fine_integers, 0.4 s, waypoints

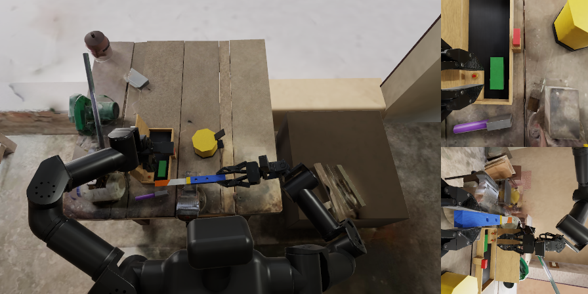R 359 -10 190, -7 98 -19, 100 7 0, 28. L 440 278 120, 1 -3 -100, -100 1 -1, 25. Camera 17 -13 1265, 41 0 -91, -1 -100 0
35912,-1020,18997,-12955,-13887,-10672,2783,44015,27784,11987,22026,-22167,494,2507

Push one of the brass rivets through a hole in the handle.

35914,-1027,18986,-12969,-13890,-10669,0,44197,28693,10674,21895,-22239,444,2389
